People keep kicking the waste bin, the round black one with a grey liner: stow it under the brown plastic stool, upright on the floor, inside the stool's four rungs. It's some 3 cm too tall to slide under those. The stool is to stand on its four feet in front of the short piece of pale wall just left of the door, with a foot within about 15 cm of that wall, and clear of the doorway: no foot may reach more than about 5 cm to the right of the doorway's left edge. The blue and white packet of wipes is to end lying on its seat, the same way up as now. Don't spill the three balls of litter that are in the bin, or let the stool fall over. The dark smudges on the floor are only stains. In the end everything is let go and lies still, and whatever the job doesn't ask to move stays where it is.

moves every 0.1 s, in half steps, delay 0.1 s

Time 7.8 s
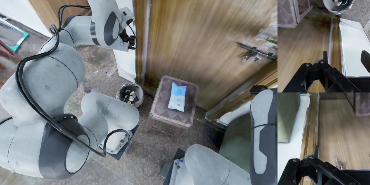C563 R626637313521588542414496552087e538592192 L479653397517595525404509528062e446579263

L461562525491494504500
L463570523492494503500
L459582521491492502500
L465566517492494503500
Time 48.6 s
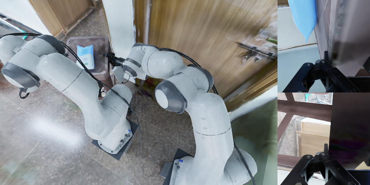C563 R440702421418518554480402502059e538615313 L378701418577521561479597493059e405607337

R476586508509498498490 L475592514513494498490
R476592508509498498490 L475596514513494498490
R476588505507498500490 L476594515513494498490
R476592505507498500490 L476598515514494499490
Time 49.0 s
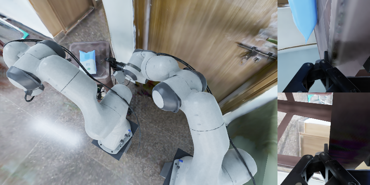C563 R440713421417518554480402502059e537622315 L378712418577522561479597492059e402614339

R478596507507498500490 L478600517514494499490
R478592507509500498490 L479596516516494498490
R479594506509500498490 L478600514516494498490
R478594504508500497490 L478602514515494496490
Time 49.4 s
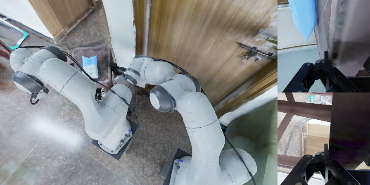C563 R440729421417518554480402502059e535634317 L378727418577522560478597493059e399626341

R478590504508498497490 L480598513515494496490
R478564504508498497490 L480572513516492498490
R478556504509498498490 L478562511516492498490
R478548504509498498490 L478554511516492498490
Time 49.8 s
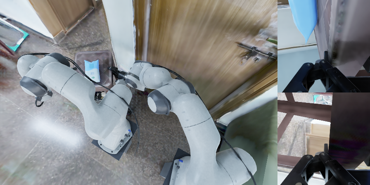C563 R440740421418518554480402502059e534644318 L378739419577522559479597492059e397636342

R480544503509498498490 L480550510516492498490
R480542500508498497490 L480548507516492498490
R482536499508498497490 L482544506515490496490
R482532499506496498490 L482538503515490496490
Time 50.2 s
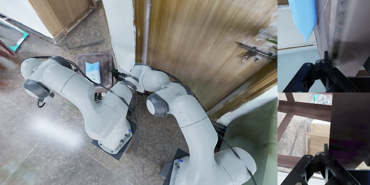C563 R440745422418518554480402502059e533651317 L377744419578522559478597493059e397642342

R482528499506496498490 L482534503515490496490
R482526499506496498490 L482532503515490496490
R482524499506496498490 L482532503513490498490
R483526498506496498490 L484532502513490498490
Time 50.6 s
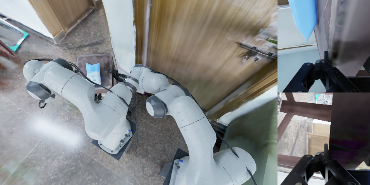C563 R439748422418517555480402501059e533654317 L377747420578522559478597493059e396645342

R483520498505496496490 L484528502513490498490
R485516496505496496490 L486524501513490498490
R485510496505496496490 L486520501513490498490
R484508495505496496490 L486518501513490498490
